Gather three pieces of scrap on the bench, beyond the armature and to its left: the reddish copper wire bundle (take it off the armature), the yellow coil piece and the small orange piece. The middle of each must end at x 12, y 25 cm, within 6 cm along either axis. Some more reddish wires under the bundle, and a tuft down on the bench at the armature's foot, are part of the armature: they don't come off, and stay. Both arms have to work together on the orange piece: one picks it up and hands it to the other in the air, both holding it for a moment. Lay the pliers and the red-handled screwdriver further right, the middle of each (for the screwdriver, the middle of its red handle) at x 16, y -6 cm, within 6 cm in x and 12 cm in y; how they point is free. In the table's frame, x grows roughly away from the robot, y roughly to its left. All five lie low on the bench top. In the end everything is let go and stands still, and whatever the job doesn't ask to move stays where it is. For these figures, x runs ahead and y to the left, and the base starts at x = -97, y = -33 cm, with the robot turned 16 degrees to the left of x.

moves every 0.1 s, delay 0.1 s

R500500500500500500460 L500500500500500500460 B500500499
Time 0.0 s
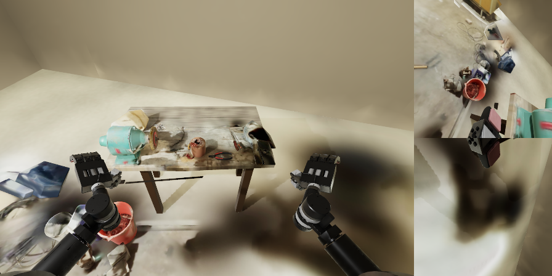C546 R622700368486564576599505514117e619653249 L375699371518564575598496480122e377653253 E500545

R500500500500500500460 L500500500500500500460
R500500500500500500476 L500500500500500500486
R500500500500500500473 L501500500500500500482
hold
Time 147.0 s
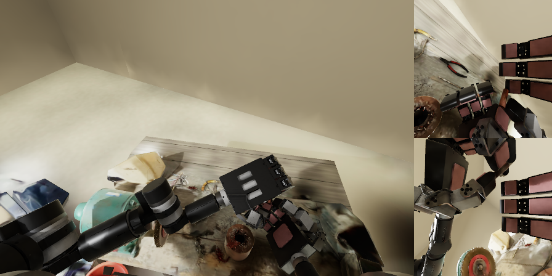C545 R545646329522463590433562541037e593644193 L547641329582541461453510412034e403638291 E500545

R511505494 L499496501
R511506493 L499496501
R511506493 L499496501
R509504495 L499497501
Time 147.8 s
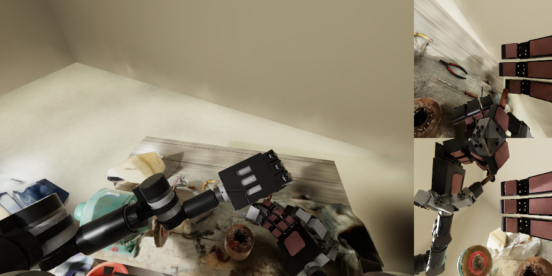C545 R554648324522463590433562541037e602642188 L546637330582541461453510412034e401636294 E500545

R509498497 L499496501
R508499497 L499497501
R507499497 L499498501
R507499497 L499498500
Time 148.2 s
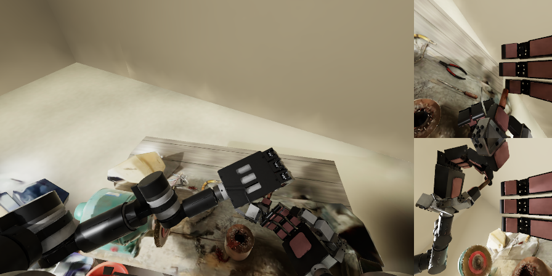C545 R558648323522463590433562541037e605641187 L545636331582541461453510412034e401635295 E500545

R506499498 L499498500
R503500499
R504495499 L499496501
R506489498 L498492502
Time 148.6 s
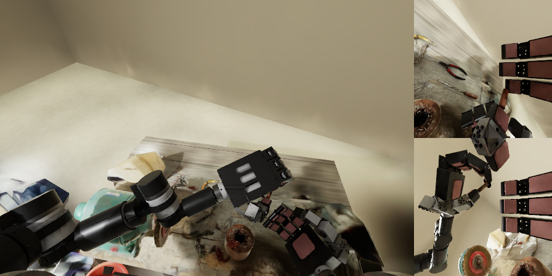C545 R560647322522463590433562541037e607640186 L545634331582541461453509412034e400634297 E500545

R506488498 L498491502
R505489498 L498493501
R503494499 L499497501
hold
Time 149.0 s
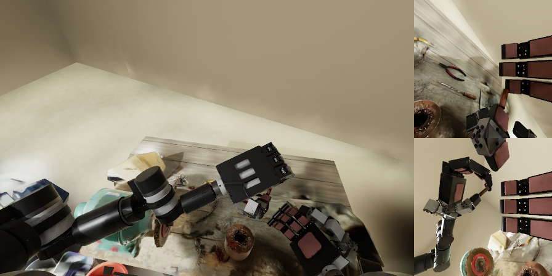C545 R561642321522463590433562541037e607640185 L544632332582541461453510412034e399633299 E500545

hold
hold
L499505507499498501500e502500500
L496520529498491506500e506498500
L489540554497484512500e512496501
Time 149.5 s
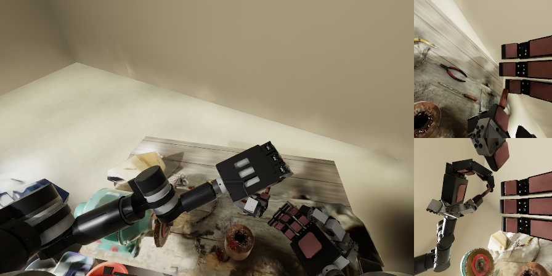C545 R561642321522463590433562541037e608640185 L543636338583544466459506409034e401632299 E500545

L479556568495479516500e516495501
L464567574494475520500e519494500
L449574571493474524500e521493500
L436575559492474526500e522492499
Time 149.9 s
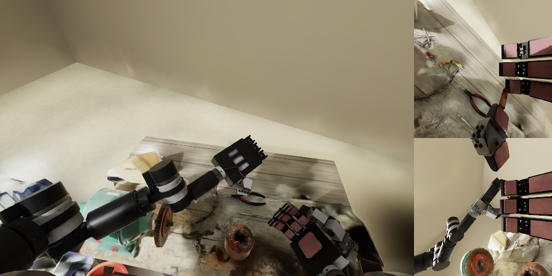C545 R562642321522463590433562541037e608640185 L526666371573568491497491400035e408630299 E500545

L428570543491475526500e521492499
L427560527491478524500e520493498
L434546513492482522500e516494498
L449532504493487517500e513494499
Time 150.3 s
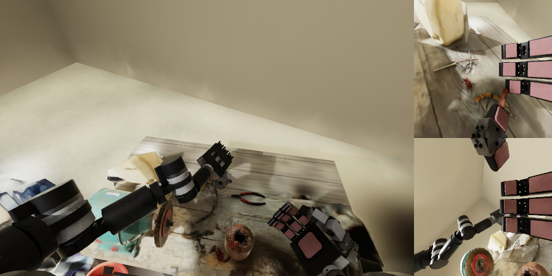C545 R562642321522463590433562541037e608640185 L494693384542591501536485408035e416627299 E500545

L471516500496493509500e507497499
L490505500499498503500e502500499
hold
hold
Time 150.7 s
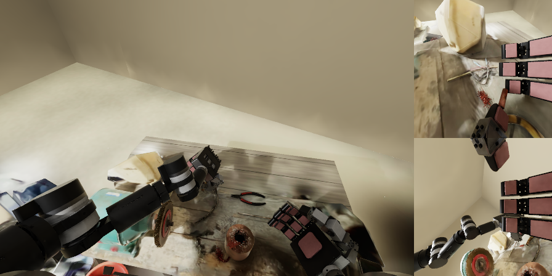C545 R562642321522463590433562541037e608640185 L487697385535594500542485411035e419626298 E500545

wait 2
L500506500
L501512500
L500510499
L500507499
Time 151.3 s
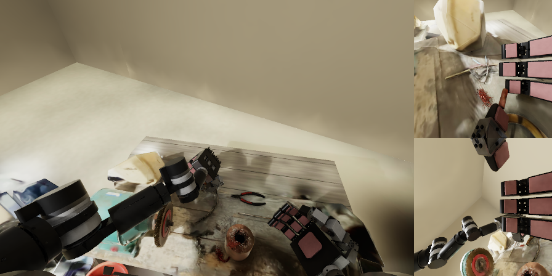C545 R562642321522463590433562541037e608640185 L487700384535594500542485411035e420626297 E500545

L500507500
L500503500500500500509
L500500500500500500509
L500500499500500500511
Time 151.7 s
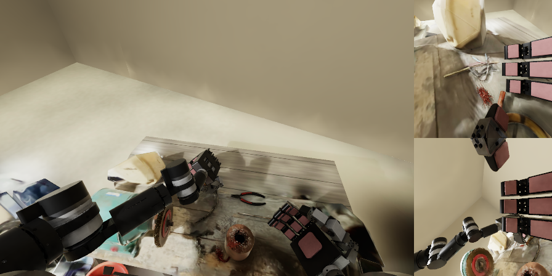C545 R562642321522463590433562541037e608640185 L487702384535594500542485411043e420626296 E500545

L499500497500500500510e500505495
L499494498e497504497
L500490499
L500487500
